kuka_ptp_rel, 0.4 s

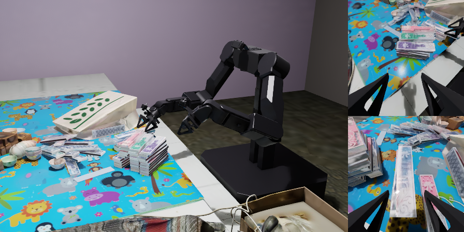R joints -28 16 23 -74 -24 1 42, 593 -169 82, 76 25 -60, 31 -95 0, 77. L joints 31 -36 -9 90 53 -26 -73, 522 276 234, 57 -43 -70, -60 -80 0, 72. Camera 1076 1686 853, -32 -88 -34, -94 34 0

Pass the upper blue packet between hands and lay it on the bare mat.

R: PTP_REL {A1 0.07, A2 -0.06, A3 -0.05, A4 -0.18, A5 0.07, A6 -0.20, A7 0.13}
R: GRIP(75.5)
L: GRIP(71.9)
